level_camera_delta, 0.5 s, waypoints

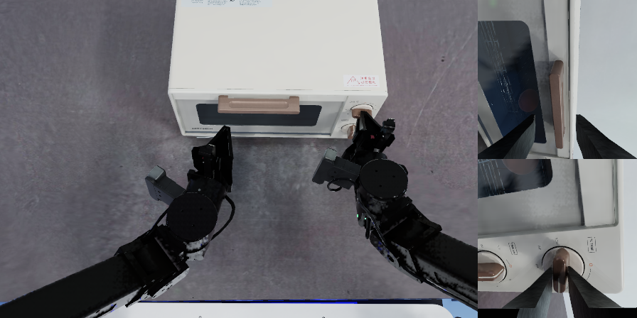R 201 677 331, 3 22 98, 17 -96 21, 13. L -32 635 278, 27 16 95, 5 -99 15, 35. Camera 831, -2 93 36, 100 2 0

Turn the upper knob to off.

R499499501496468360487 L500500499500500500499
